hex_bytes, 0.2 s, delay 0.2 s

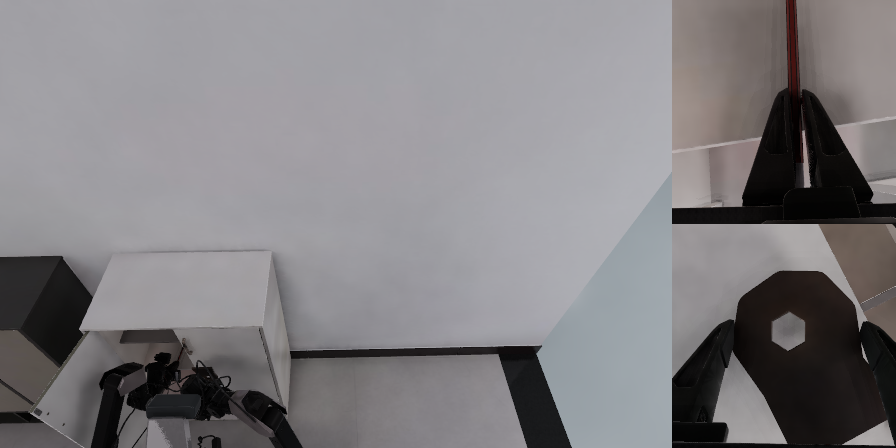R -466 1464 619, -33 62 71, -89 -45 -2, 77. L -669 1657 766, 9 53 84, 99 0 -10, 6. Camera 1701, 0 73 69, 100 0 0

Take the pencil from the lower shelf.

800800800800800800A858088077FC7FF8087FFFFF
